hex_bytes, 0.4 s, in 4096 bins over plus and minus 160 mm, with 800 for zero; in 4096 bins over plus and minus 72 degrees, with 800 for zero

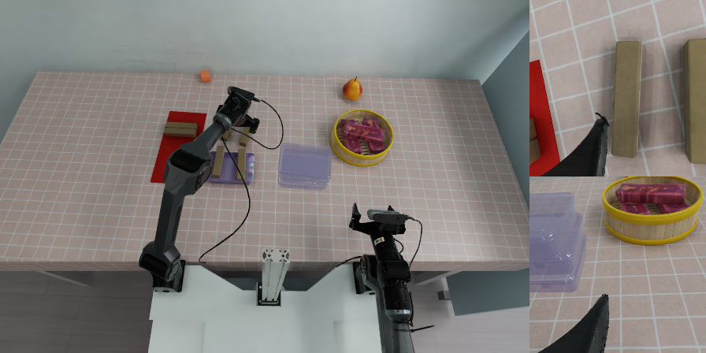R 328 875 348, 4 40 91, 100 5 -7, 100. L -91 919 697, -8 92 39, 94 20 -28, 98. Camera 999, 1 89 46, 100 -1 0

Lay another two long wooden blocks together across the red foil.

8008008008008008000008128099088038007EE03E
